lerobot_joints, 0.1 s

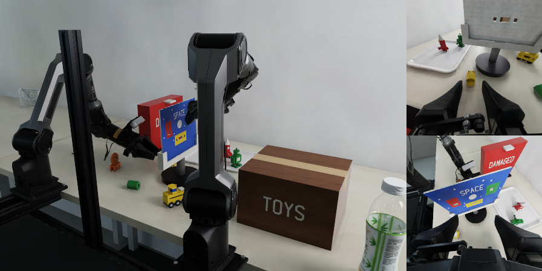R joints 15 93 -67 48 58 -82, 311 -67 222, 13 70 -70, 97 -24 -5, 82. L joints 11 128 -48 88 -66 -17, 351 156 49, 30 -87 -38, -95 -32 -2, 43. Camera -507 -614 491, 79 52 -31, 55 -84 0
{"right_j1.pos": 15.5, "right_j2.pos": 93.3, "right_j3.pos": -67.0, "right_j4.pos": 48.5, "right_j5.pos": 57.7, "right_j6.pos": -82.2, "right_grip.pos": 82, "left_j1.pos": 10.7, "left_j2.pos": 128.2, "left_j3.pos": -47.7, "left_j4.pos": 88.1, "left_j5.pos": -65.8, "left_j6.pos": -16.9, "left_grip.pos": 44}

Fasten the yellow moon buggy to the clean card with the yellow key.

{"right_j1.pos": 14.9, "right_j2.pos": 86.5, "right_j3.pos": -59.0, "right_j4.pos": 44.7, "right_j5.pos": 52.2, "right_j6.pos": -78.8, "right_grip.pos": 82, "left_j1.pos": 10.3, "left_j2.pos": 132.1, "left_j3.pos": -51.3, "left_j4.pos": 89.0, "left_j5.pos": -65.9, "left_j6.pos": -17.7, "left_grip.pos": 44}
